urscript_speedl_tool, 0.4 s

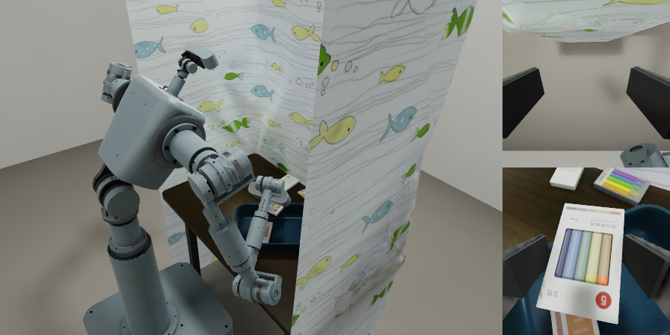R 106 1009 1216, 25 77 59, 91 3 -42, 78. L -321 757 1672, 2 100 -3, -80 0 -60, 88. Camera 1130, 0 56 83, 100 0 0

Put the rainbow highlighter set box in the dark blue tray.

speedl(in_tool([-0.145, 0.171, 0.033, 0.19, 0.02, -0.24]), a=5) # right
rq_move(82) # right
speedl(in_tool([0.000, 0.000, 0.000, 0.00, 0.00, 0.00]), a=5) # left
rq_move(1) # left
